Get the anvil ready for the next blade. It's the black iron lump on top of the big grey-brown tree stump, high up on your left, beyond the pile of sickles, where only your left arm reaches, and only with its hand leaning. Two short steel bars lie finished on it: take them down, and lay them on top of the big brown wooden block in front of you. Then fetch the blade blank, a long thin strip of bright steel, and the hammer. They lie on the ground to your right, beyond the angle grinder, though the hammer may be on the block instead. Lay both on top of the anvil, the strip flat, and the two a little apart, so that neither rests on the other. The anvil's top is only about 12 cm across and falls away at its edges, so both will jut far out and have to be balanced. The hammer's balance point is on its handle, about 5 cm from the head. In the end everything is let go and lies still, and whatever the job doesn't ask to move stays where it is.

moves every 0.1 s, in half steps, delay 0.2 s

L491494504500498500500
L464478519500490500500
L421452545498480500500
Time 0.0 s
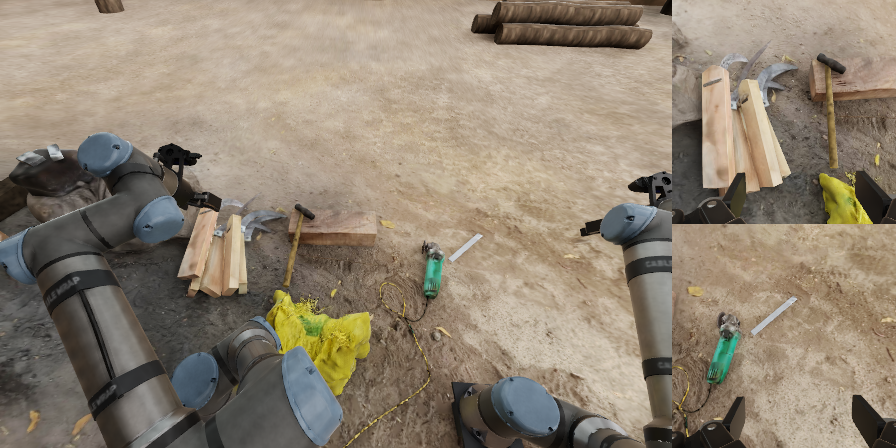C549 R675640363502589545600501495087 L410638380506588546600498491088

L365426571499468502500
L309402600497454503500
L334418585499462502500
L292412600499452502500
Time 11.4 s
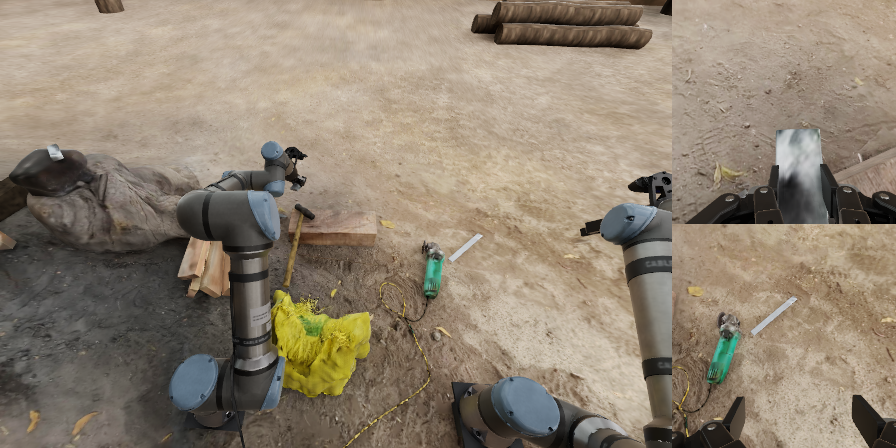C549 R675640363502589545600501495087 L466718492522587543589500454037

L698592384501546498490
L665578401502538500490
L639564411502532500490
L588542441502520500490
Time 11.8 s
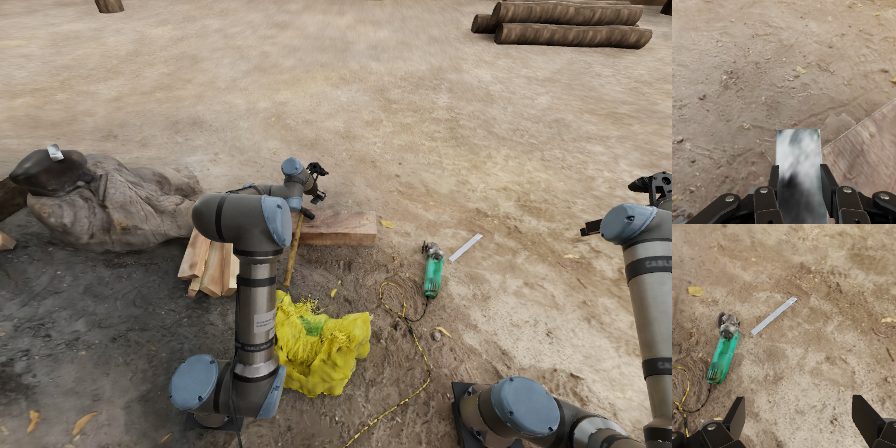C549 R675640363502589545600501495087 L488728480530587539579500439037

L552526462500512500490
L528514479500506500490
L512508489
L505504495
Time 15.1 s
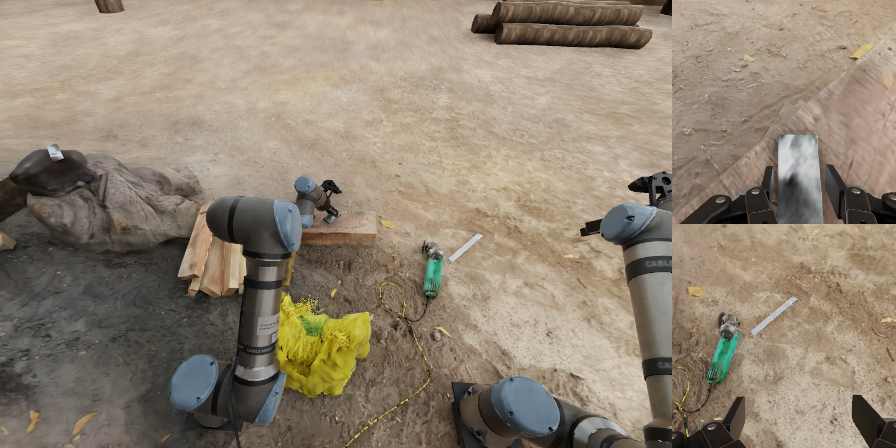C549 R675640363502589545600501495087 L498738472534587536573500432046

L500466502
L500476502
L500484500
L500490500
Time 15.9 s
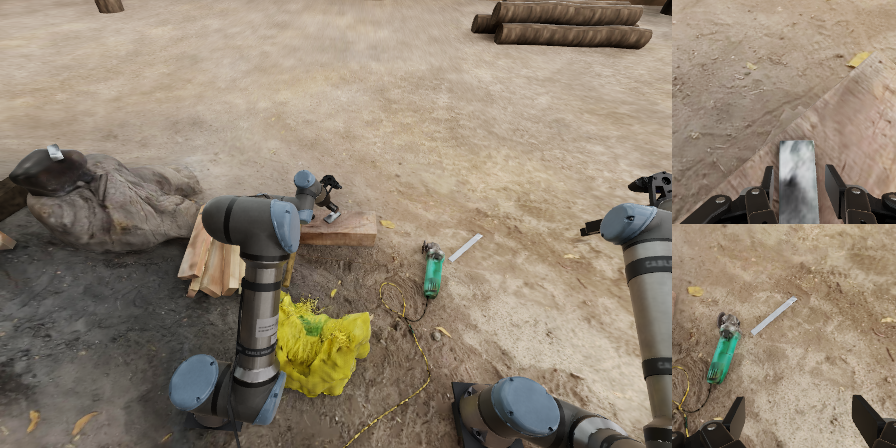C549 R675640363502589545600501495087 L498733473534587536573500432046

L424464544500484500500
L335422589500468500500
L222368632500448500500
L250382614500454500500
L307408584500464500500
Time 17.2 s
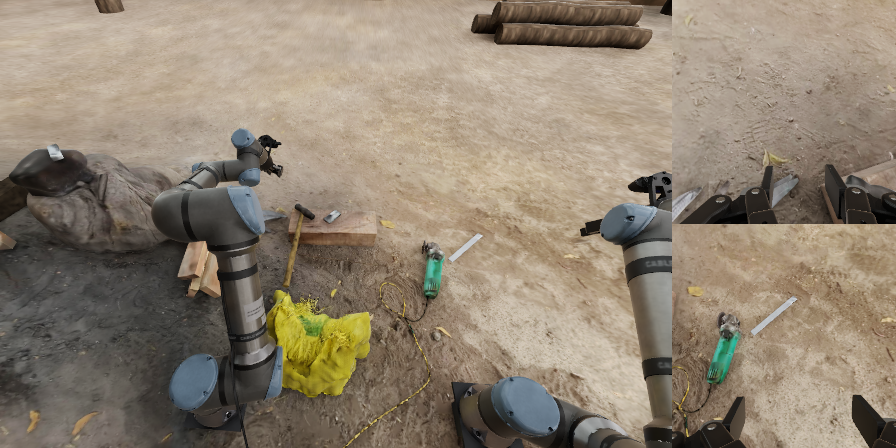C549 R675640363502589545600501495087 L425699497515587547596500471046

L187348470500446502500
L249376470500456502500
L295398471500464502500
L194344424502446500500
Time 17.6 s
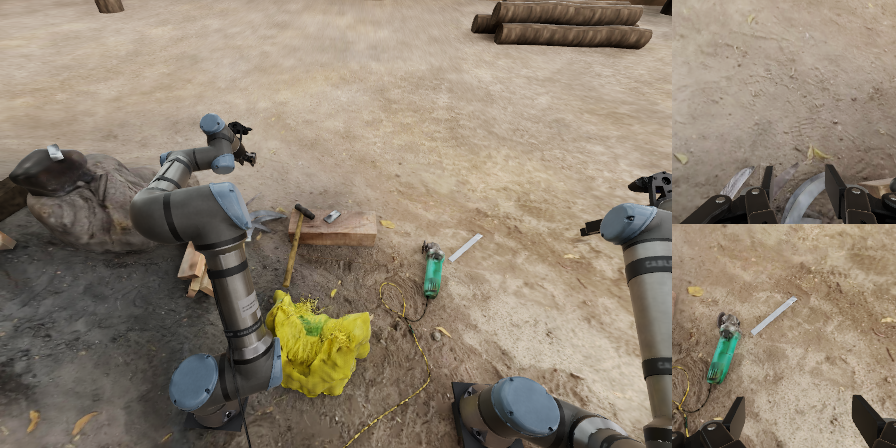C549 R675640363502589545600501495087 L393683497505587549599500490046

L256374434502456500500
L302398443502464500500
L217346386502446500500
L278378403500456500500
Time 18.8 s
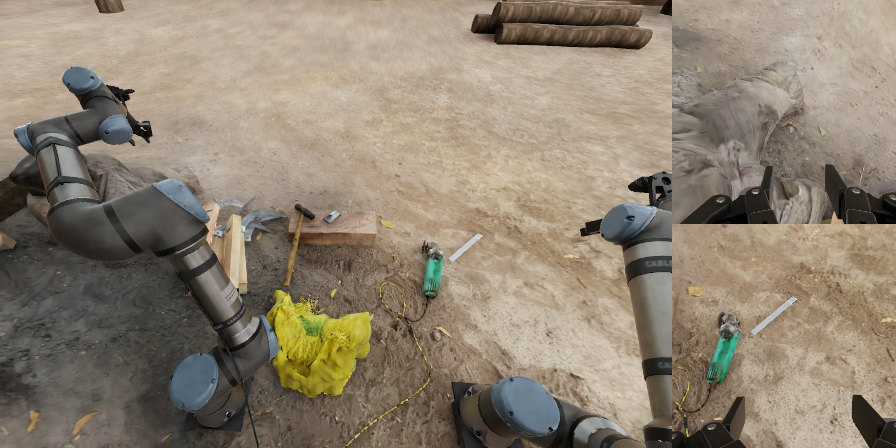C549 R675640363502589545600501495087 L314639464479586546591500542046

L330370310500452500500
L379404355500464502500
L383402346500464502500
L410420370500470502500
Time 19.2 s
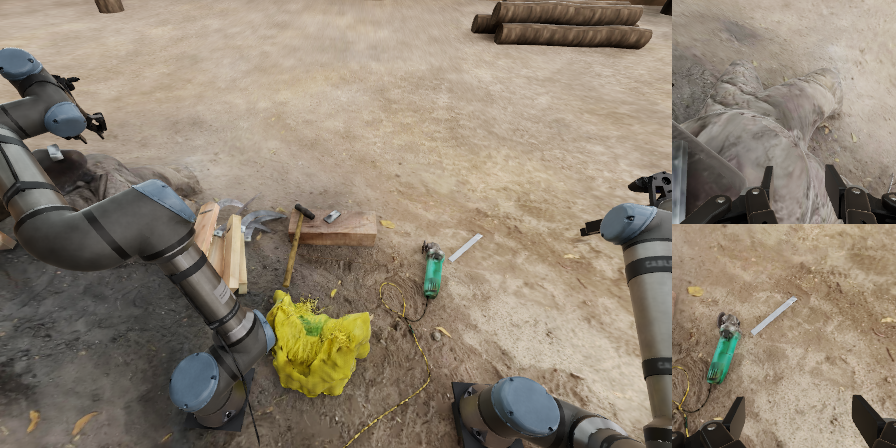C549 R675640363502589545600501495087 L294625443471586542581500558046

L435442405500478500500
L460462438500486500500
L477480467500492500500
L487490483
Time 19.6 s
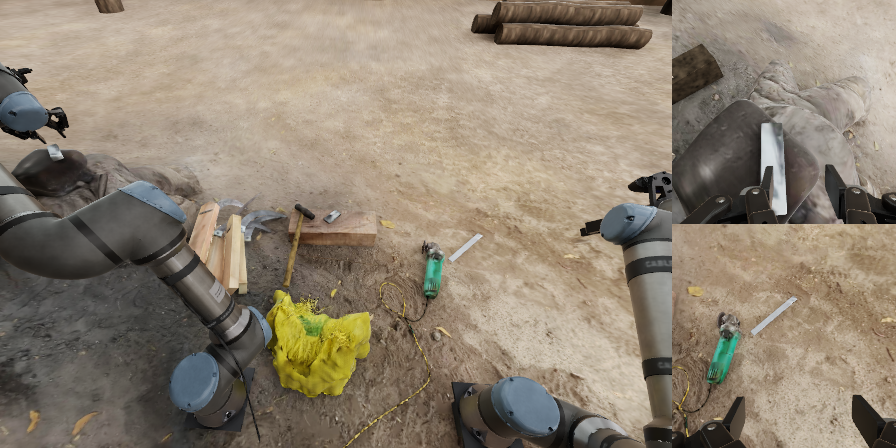C549 R675640363502589545600501495087 L284616429466586538574500567046

L494494491
L497498495
L497498497
hold
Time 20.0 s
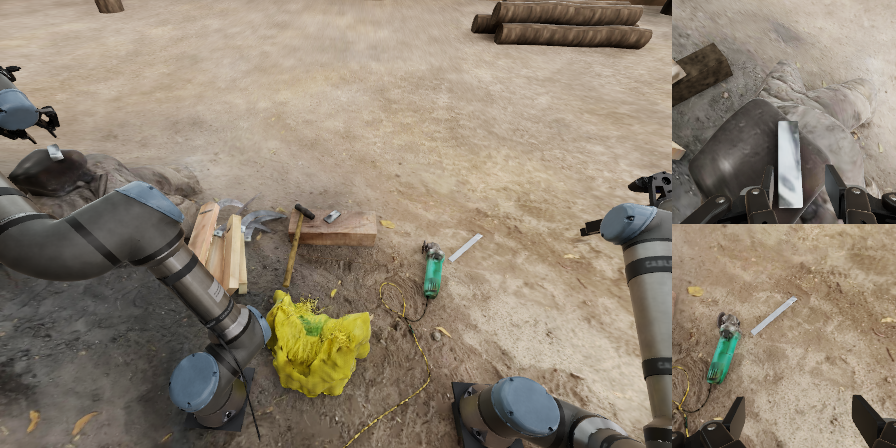C549 R675640363502589545600501495087 L283615427465586538573500568046

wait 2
L493510504
L487518507498500499500
L482528511497500497500
L477536516497500495500
L477540516495500495500
L477542516495500495500
L479544516495500495500
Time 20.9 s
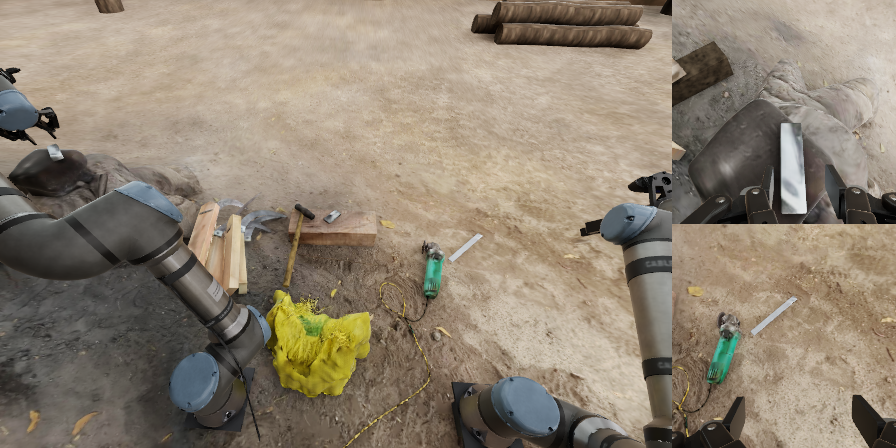C549 R675640363502589545600501495087 L281617428466587537573500568046

L481546515495500495500
L488548511
L492548508
L495542505
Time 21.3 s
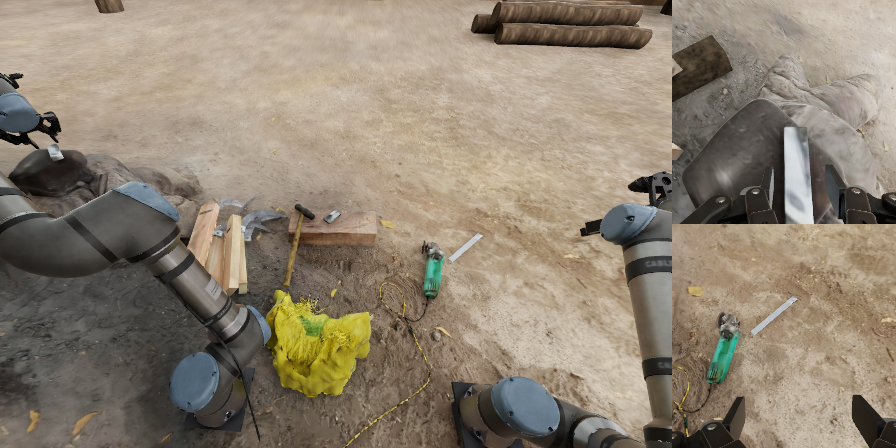C549 R675640363502589545600501495087 L278622430467588535573500568046

L497540505
L499530504
L501520504
L502512501500502500460
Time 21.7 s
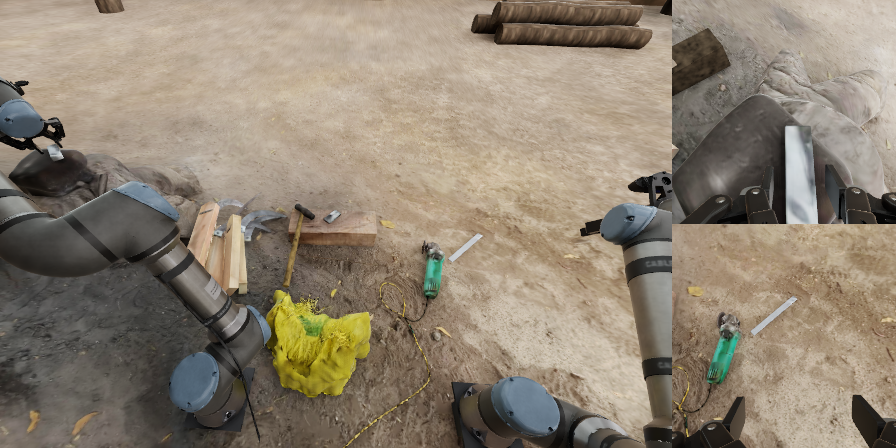C549 R675640363502589545600501495087 L278627430468588534573500568046

L502506501500502500460
L502504501500502500460
L502500501
L500498502500500500464
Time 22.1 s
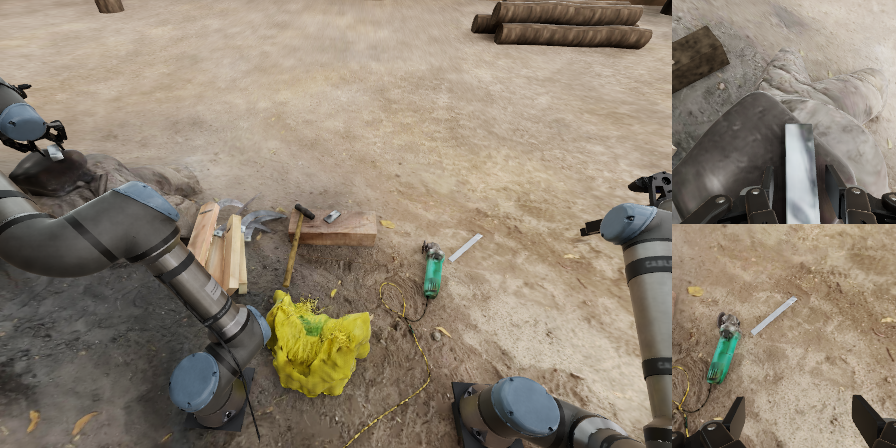C549 R675640363502589545600501495087 L278628430468588534573500568037

L500496502500500500477
L500494502500500500478
L500492502500500500478
L501486504500500500478
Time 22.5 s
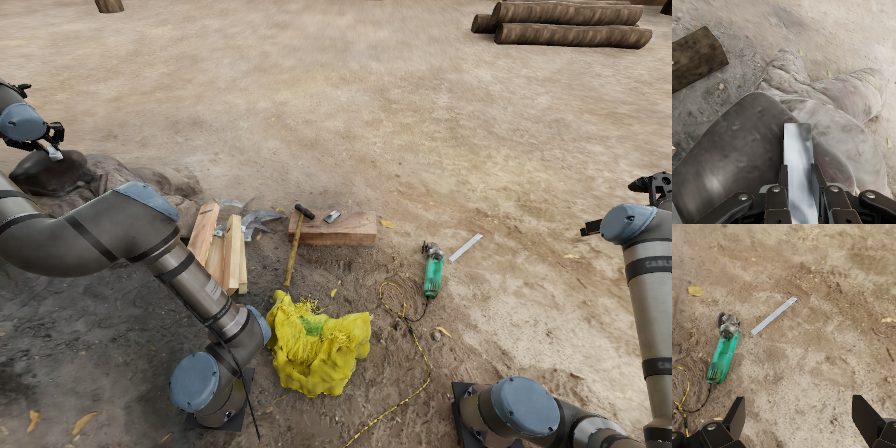C549 R675640363502589545600501495087 L278627430468588534573500568022

L501480504
L503474505
L506472509
L511470512
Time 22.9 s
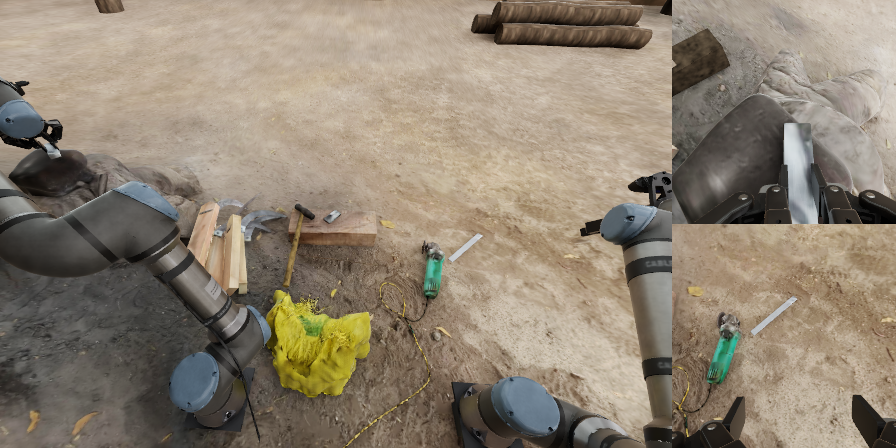C549 R675640363502589545600501495087 L278625430468588534573500568022

L514472515
L514476515
L514480515
L511486512
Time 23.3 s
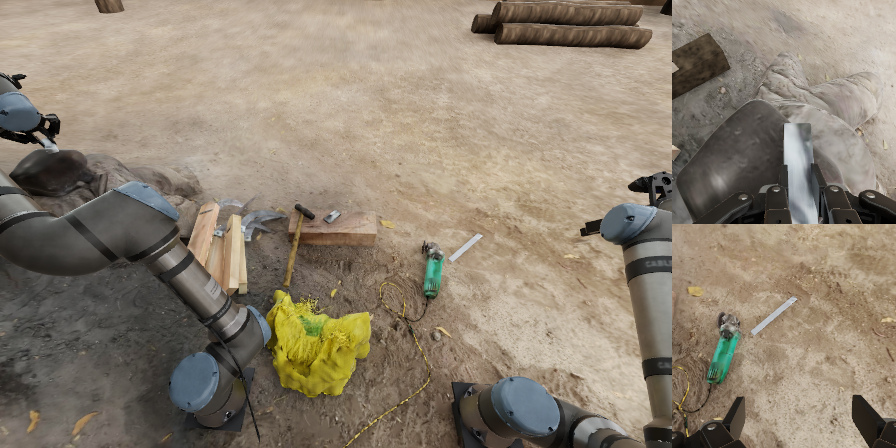C549 R675640363502589545600501495087 L279621431468588534573500568022

L506494509
L504498507
L501502506
L501504504
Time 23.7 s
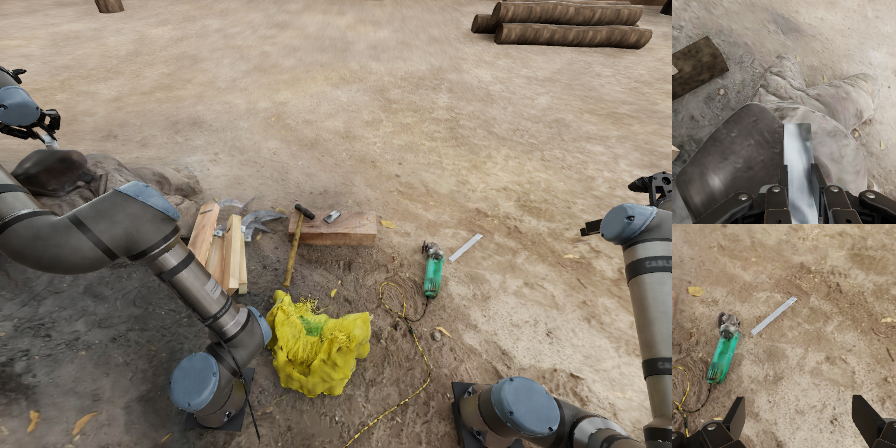C549 R675640363502589545600501495087 L280619432468588534573500568022

L501504504
L501504504
L501504504
L501504504
L501506504
L501506504
L501504504
L500504502
L511512518500504500490
L537534559500512500490
L587570623500526500490
L654614694500542500490
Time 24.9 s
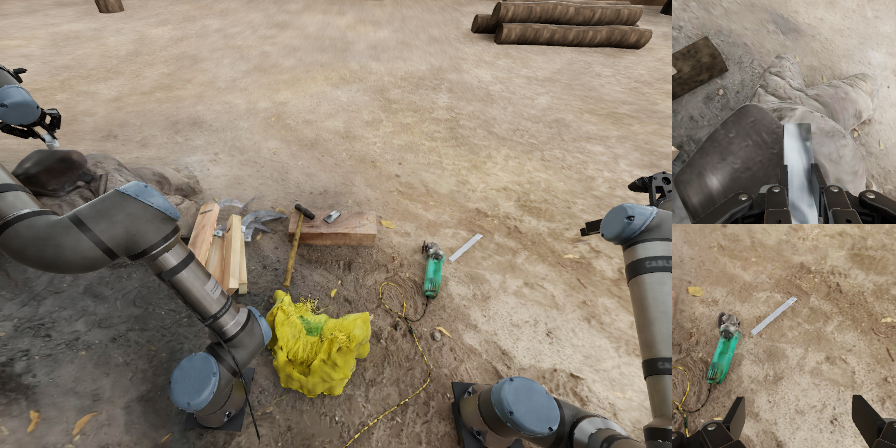C549 R675640363502589545600501495087 L281619433468588535574500568022

L641602673500538500490
L706638718500550500490
L665608665500540500490
L746648708500554500490
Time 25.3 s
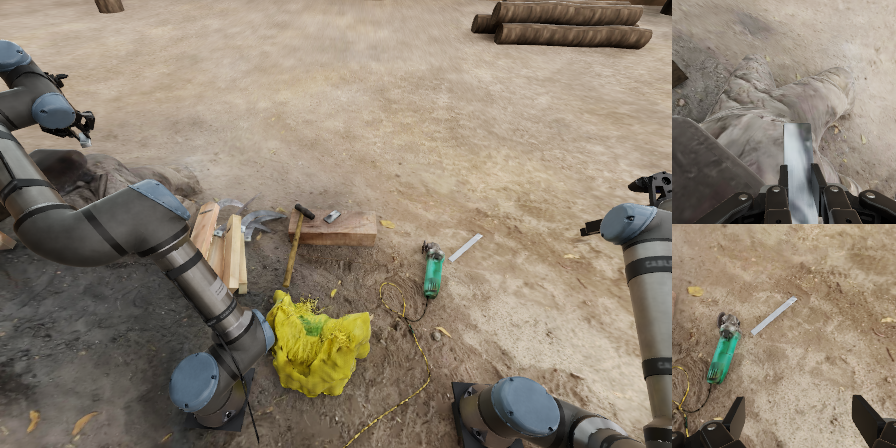C549 R675640363502589545600501495087 L296630453473588539583500556022

L699618660500542500490
L654590620500532500490
L740630650502546500490
L694604616500536500490
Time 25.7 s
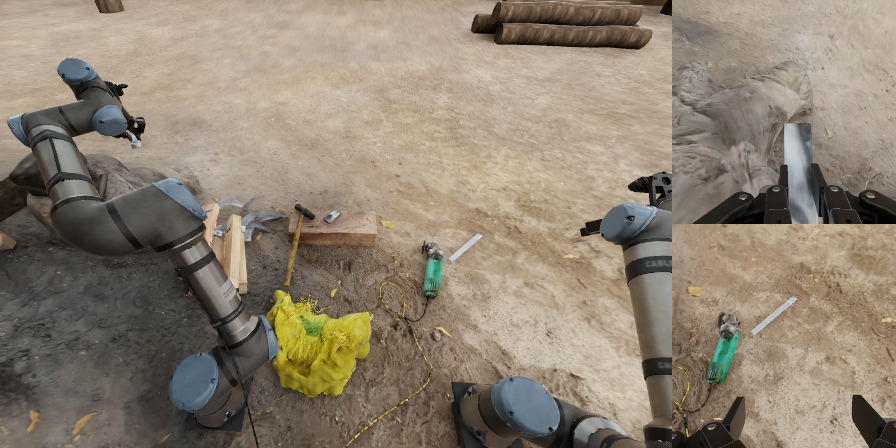C549 R675640363502589545600501495087 L321645475481588543592500539022

L659586592500530500490
L766632621500548500490
L717608594500538500490
L680590574500532498490
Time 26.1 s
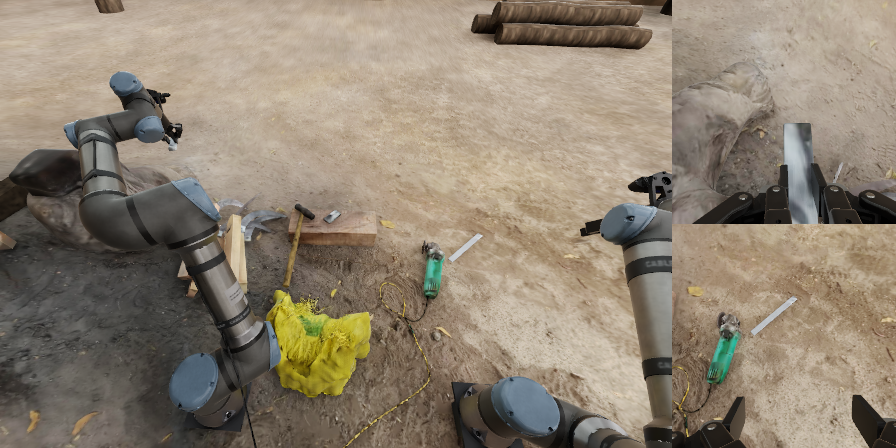C549 R675640363502589545600501495087 L343656488487588546597500526022

L790638588501548498490
L737612566502540500490
L697592552500532500490
L808638550500550500490
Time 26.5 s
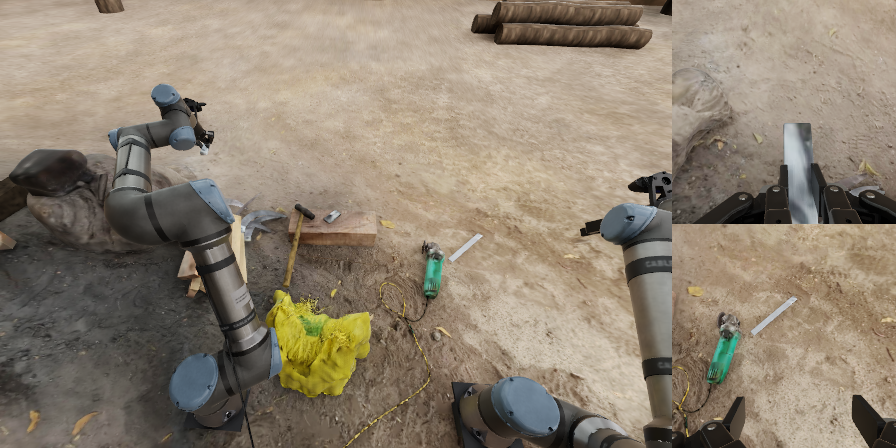C549 R675640363502589545600501495087 L371670499496588548600500509022

L748612534500540500490
L704592525500532500490
L809636507502548500490
L747610500502538500490
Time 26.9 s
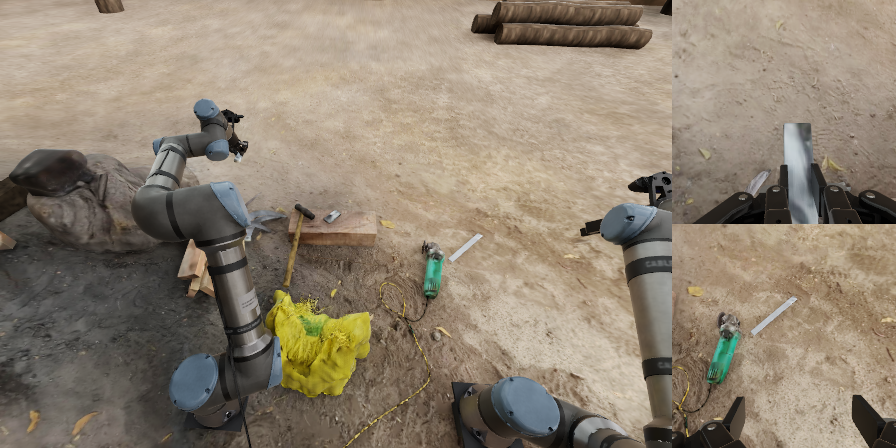C549 R675640363502589545600501495087 L401683505504588548600500492022

L703590496500532500490
L797630468500546500490
L736604469500538500490
L691584472500530500490
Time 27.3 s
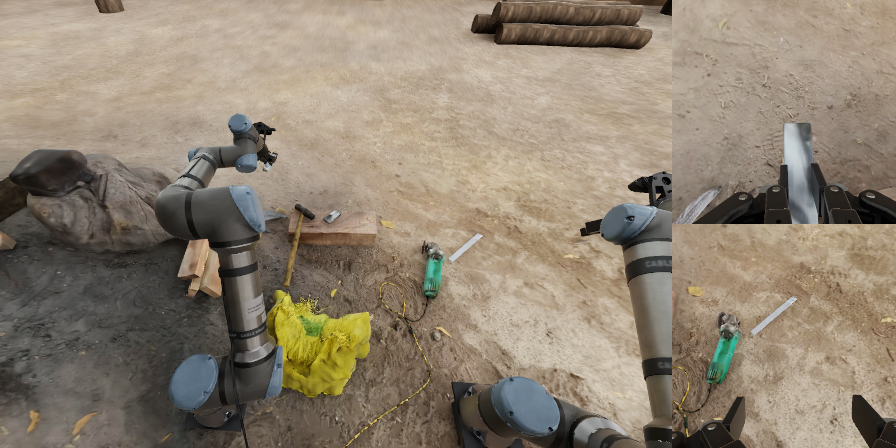C549 R675640363502589545600501495087 L429695505511587547597500477022

L773618437502544500490
L715594446500534498490
L805632402501550498490
L741604417500540498490
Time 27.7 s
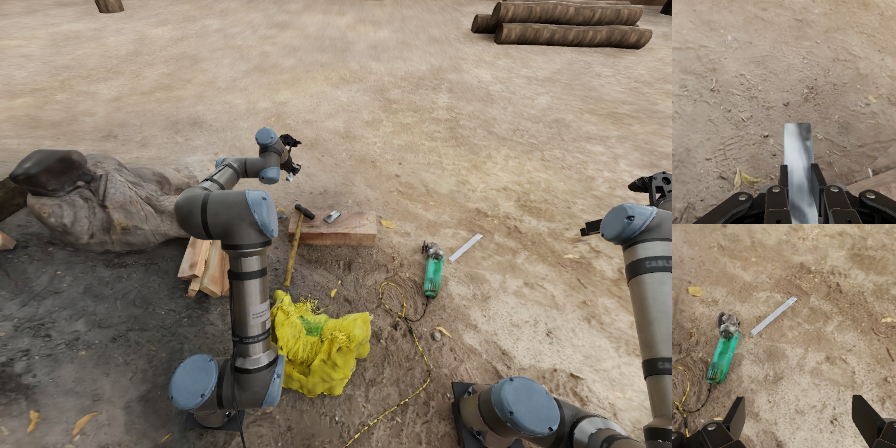C549 R675640363502589545600501495087 L459707501518587545592500462022

L679580432500530500490
L713594403500536500490
L735606377502540500490
L702592391502534500490
